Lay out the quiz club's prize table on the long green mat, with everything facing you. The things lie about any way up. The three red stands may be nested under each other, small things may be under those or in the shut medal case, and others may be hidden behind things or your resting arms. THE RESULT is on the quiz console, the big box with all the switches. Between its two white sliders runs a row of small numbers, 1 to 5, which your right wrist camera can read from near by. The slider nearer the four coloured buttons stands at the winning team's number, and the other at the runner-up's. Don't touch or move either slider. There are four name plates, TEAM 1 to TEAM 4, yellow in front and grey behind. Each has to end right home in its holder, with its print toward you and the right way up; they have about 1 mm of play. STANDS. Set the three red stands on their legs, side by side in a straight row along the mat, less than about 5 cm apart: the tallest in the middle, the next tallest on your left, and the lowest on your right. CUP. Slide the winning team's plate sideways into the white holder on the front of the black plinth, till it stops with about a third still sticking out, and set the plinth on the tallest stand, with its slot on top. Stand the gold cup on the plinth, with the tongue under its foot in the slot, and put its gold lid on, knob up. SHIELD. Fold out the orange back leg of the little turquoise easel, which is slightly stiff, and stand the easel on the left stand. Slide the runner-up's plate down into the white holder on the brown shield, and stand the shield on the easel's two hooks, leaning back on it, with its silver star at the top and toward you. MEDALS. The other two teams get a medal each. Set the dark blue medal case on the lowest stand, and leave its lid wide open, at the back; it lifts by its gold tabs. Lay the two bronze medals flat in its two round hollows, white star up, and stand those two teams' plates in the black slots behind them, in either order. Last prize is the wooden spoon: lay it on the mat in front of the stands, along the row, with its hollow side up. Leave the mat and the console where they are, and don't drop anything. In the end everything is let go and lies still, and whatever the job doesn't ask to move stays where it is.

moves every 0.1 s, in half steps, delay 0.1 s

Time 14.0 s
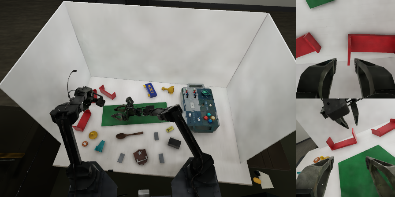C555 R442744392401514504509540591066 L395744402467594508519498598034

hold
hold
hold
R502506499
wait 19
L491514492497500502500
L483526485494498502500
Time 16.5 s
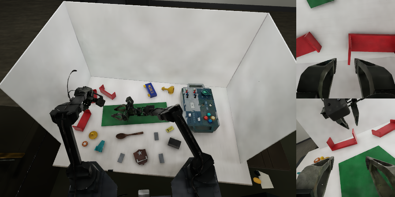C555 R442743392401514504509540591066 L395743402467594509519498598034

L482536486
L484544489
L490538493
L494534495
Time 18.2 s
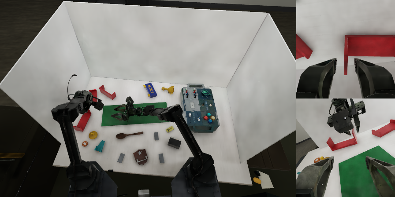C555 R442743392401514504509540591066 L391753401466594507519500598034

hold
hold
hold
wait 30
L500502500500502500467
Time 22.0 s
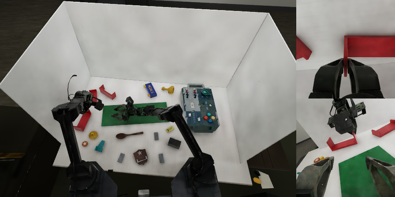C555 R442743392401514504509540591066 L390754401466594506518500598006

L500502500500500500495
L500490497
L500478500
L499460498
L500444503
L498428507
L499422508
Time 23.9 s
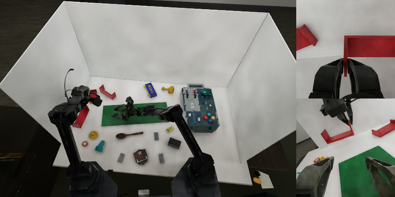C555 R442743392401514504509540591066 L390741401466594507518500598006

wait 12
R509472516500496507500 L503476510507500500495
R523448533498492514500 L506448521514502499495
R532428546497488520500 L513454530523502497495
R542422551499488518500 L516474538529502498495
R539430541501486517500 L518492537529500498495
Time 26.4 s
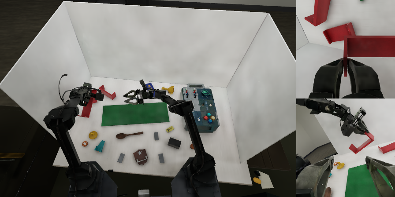C555 R464719405403496477478545587066 L397731417473584548517455588006

R569450518502482499500 L546488528529506488495
R572448518502484496500 L548488523527508487495
R575450516501482492500 L553486523526508485495
R571456511500482490500 L551488521525508483495
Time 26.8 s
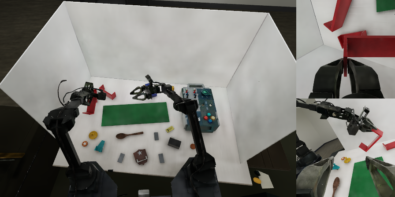C555 R477714407406498466470548582066 L403728421480576562515440578006

R539456495503484490500 L561484521529510478495
R505464476501486489500 L570478519532510476495
R489468479502492493500 L575470516534510472495
R485470484504494499500 L580468512534512469495
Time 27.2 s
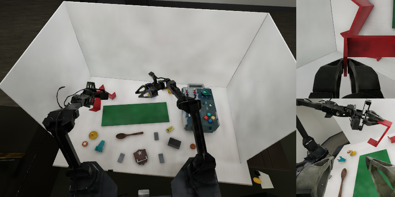C555 R484711406409504459466552579066 L411724424491565575510425566006

R491478492 L582466505531518468495
R498482497 L583466500530518467495
R497480500 L584466491527518467495
R496482498 L583464487527518467495
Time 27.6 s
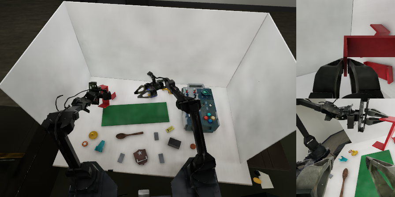C555 R483710405410505457465552578066 L422717425508549587499413549006

R496484498 L584464478525520463495
R497486500 L582462475524520462495
R497494500 L578462470521520461495
R500496500 L579460465521522461495
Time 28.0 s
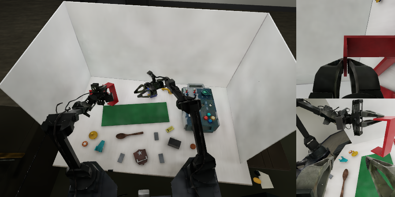C555 R483708405410505457465551579066 L434709422526531591485408536006

L576462457518522461495
L573462454518522461495
L568462450515524461495
L564462449512524460495
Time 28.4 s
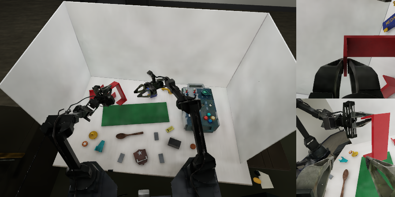C555 R483708405410505457465551579066 L445701416542512590469409527006

L546480462507518472495
L538486464506516475495
L535490463505514476495
L536492462503516475495
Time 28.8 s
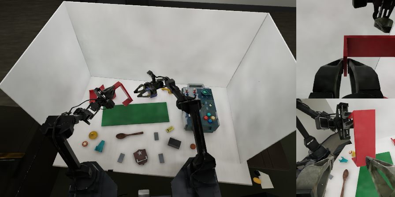C555 R483708405410505457465551579066 L451695409552498586457413524006

L530498470501512482495
L525512476499510486495
L520522480497508487495
L518532481497508487495
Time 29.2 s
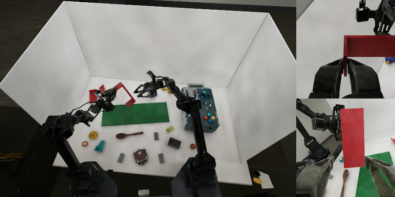C555 R483708405410505457465551579066 L455692405556490582451416524006

L517534482496508488495
L516534485496506491495
L516532485496506491495
L515534483496506491495
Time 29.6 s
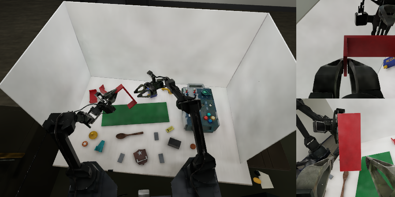C555 R483708405410504457465551579066 L456694403558486580447418524006

L513528487497504492495
L513524490495504496495
L510522493495502496495
L508522494495502496495
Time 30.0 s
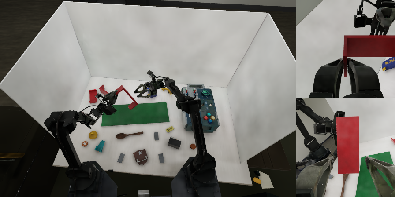C555 R483708405410504457465551579066 L457695402559484579446419524006

L509522496493502498495
L509522496493502498495
L508516494
L505512496
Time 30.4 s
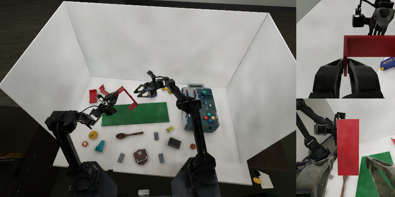C555 R483708405410504457465551579066 L457697401559485579446420526006

L502504499
hold
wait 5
R484500489
R472500483501502502500
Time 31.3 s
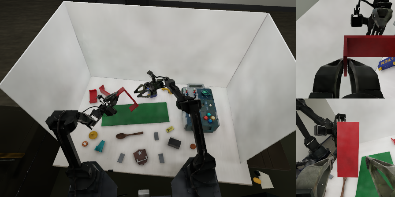C555 R482708405410504457465551579066 L458698401559486579445421527006

R468498482
R465498481
R471498485
R476500488
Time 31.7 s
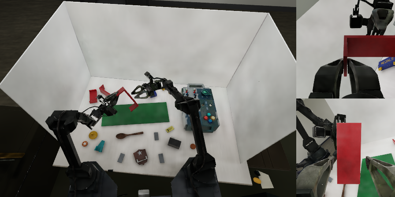C555 R478708402410504458465551579066 L458698401559486579445421527006

R479500489
R487500493
R486500491
R484498492
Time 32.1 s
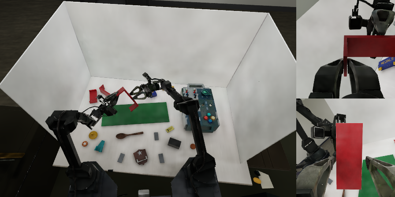C555 R475708401409504458465551579066 L458698401559486579445421527006

R480500490
R484500492
R490500493
R495500496
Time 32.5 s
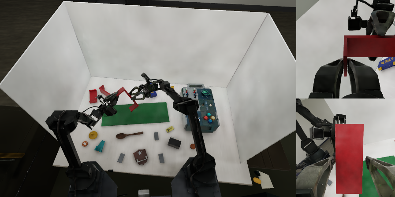C555 R473708400410504458465551579066 L458698401559486579445421527006

R496500498
hold
R496502498
R496500498
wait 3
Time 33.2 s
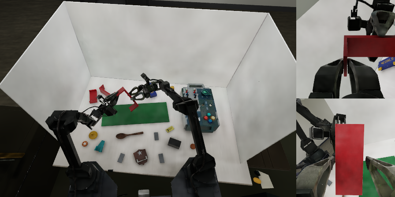C555 R473708400410504458465551579066 L458698401559486579445421527006

hold
hold
R500500500502500499460
R503498500502500499460
R500502500499500498460
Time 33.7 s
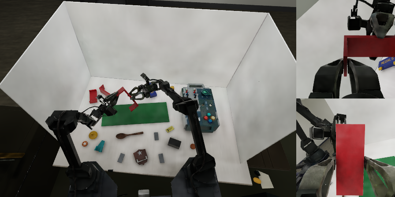C555 R472708399410504457465550579056 L458698401559486579445421527006

R500500500500500500460
R500500500500500500460
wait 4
L500500500500500500515
L498500501500500500515
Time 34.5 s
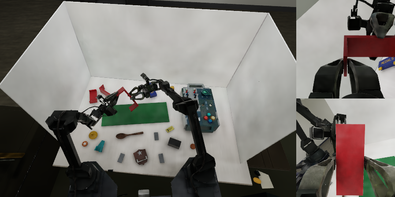C555 R472708399410504457465550579056 L458698401559486579445421527007

L500500500500500500512
hold
hold
hold
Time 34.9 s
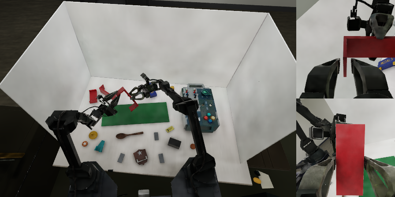C555 R472708399410505458465550579056 L458698401560486579445421527020

hold
L495500496
L488500491
L484502482
L476502475
L473504475
L476504478
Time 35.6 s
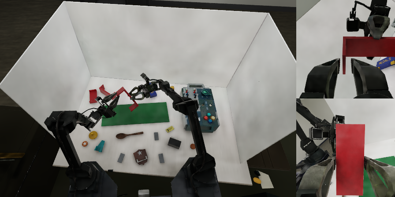C555 R472708399410504458465550579056 L456698397560486579445421528020

L480504480
L482504483
L482502486
L483502485
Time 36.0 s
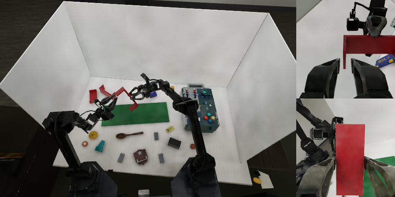C555 R472708399410504457465550579056 L454699394560486579445421528020

L483502485
L486504488
L490504493
L492502499
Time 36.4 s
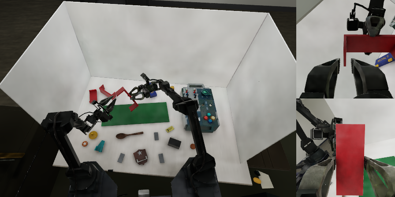C555 R472708399410504457465550579056 L452699392560486579445421527020

L493502500
L494504499
L494502499
L496502498
L496502501
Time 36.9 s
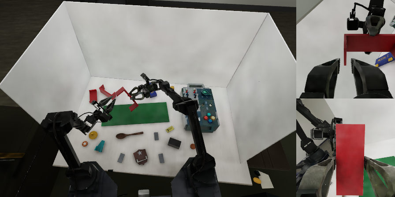C555 R472708399410504457465550579056 L452699392560486579445421527020

hold
hold
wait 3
R500472500 L482492503503496500500
R500442503 L465482507506490501500
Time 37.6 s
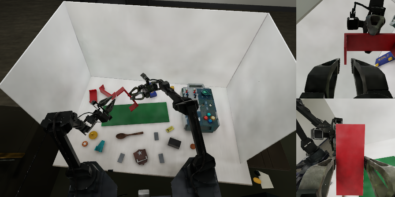C555 R472708399410504457465550579056 L451699392559486579445421527020

R500432503502500499490 L462480509506490501500
R492454496507500487490 L450470508508486501500
R486476491511498474490 L439464509511484501500
R484488489512498476490 L446470506508486501500
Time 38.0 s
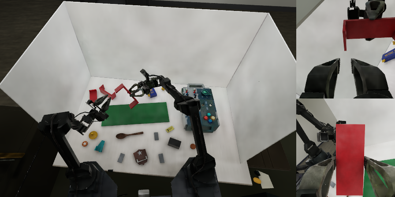C555 R473699399410509458468552579056 L443696393554484583444419520020

R484514489513498475490 L444468505510484503500
R487538490516500468490 L440462503510484503500
R491538494512500473490 L447470503510486503500
R494548495515500471490 L468482502506492501500
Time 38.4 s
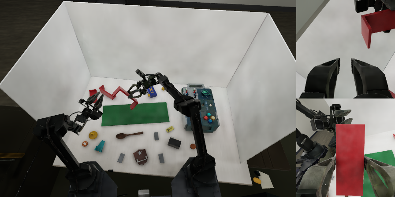C555 R470702397413527458476551583056 L433691394546480587444418510020

R498562497518500464490 L493490500
R500570497522500460490 L501492502
R503574498524498459490 L501494502
R510572503525498461490 L501496502
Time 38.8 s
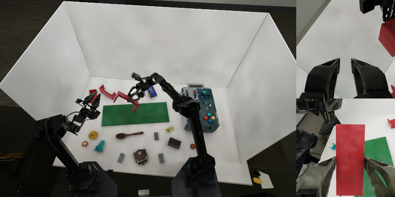C555 R470712396421548462485545588056 L430690394544479587444418508020

R512570506526498462490 L501494502
R519568511529498462490 L501494502
R521564514529498462490 L501496502
R522558519532496466490 L501496502
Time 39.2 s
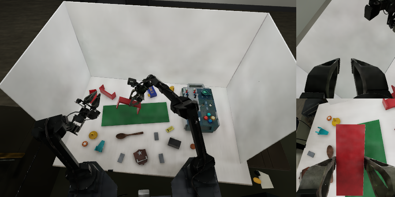C555 R472723398435570470493533594056 L430690394544479587444418508020

R523556523533496467490
R523552527536496468490
R522548529536494468490
R522554531535494470490
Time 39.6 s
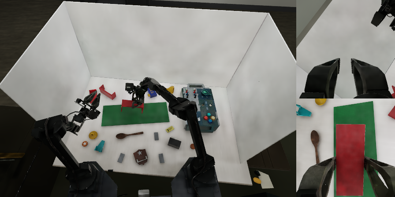C555 R476733401452586484495515599056 L430689394544478587444418508020

R518556529532492476490
R513550523524494482490
R511548514514498489490
R506550505505500494490
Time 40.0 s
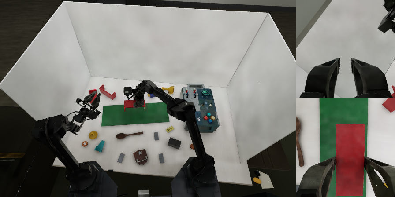C555 R479739406463593498492499600056 L430689394543478587444418508020

R504554499
R503554498
R505552496
R504546495
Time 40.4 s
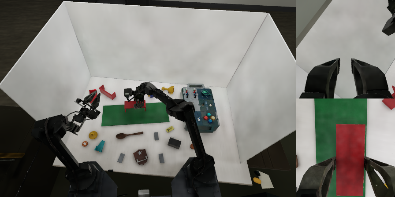C555 R479742407463593501493496600056 L430689394543478587444418508020

R505544494
R505544496
R505548494
R506548495
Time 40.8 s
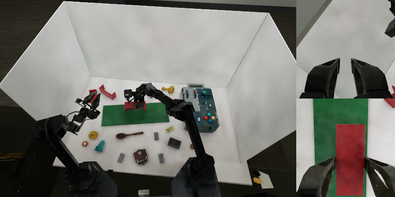C555 R479745407464593501492496600056 L430689394543478587444418508020

R505540496
R505534496
R505532496
R505530496
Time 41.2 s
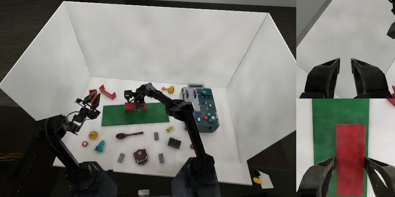C555 R479746407464593501492496600056 L430689394543478587444418508020

R506532495
R506530495
R507522500
R503512500
R503508500
